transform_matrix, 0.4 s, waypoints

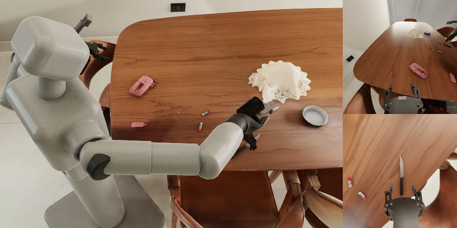R 562 -315 69, 17 -1 -99, -3 -100 0, 69. L 355 425 141, 73 -33 -59, -40 -92 1, 71. Camera -85 -644 1162, 37 46 -81, 78 -62 0
right matrix: 0.985 -0.031 0.171 0.562 -0.030 -1.000 -0.007 -0.315 0.171 0.002 -0.985 0.069; gripper: 0.069
left matrix: 0.550 -0.399 0.734 0.355 -0.228 -0.917 -0.327 0.425 0.804 0.012 -0.595 0.141; gripper: 0.071

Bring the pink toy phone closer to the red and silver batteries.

right matrix: 0.984 -0.023 0.179 0.565 -0.023 -1.000 -0.002 -0.313 0.179 -0.002 -0.984 0.088; gripper: 0.070
